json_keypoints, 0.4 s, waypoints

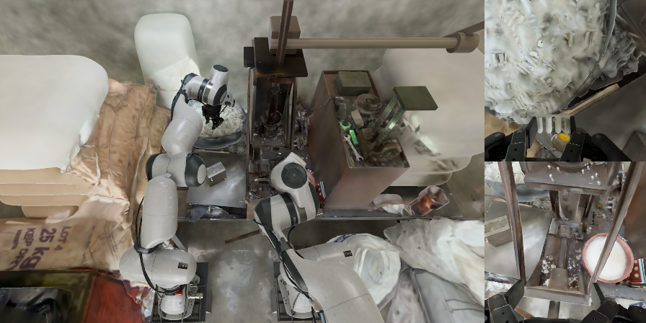R 313 -144 379, 46 2 -89, 7 -100 2, 89. L 730 145 230, -7 21 -97, -69 -71 -11, 47. Camera -171 -8 1266, 54 -1 -84, -1 -100 0
{"right": {"points": [258.0, -146.5, 485.7, 309.5, -89.7, 378.4, 317.2, -198.7, 380.0]}, "left": {"points": [738.7, 119.1, 346.5, 707.3, 121.0, 226.0, 753.5, 168.4, 233.2]}}

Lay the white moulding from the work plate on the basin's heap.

{"right": {"points": [267.0, -68.4, 486.8, 313.2, -8.4, 378.9, 326.0, -116.9, 379.3]}, "left": {"points": [783.1, 141.9, 306.8, 772.8, 163.2, 188.4, 795.1, 176.9, 191.9]}}
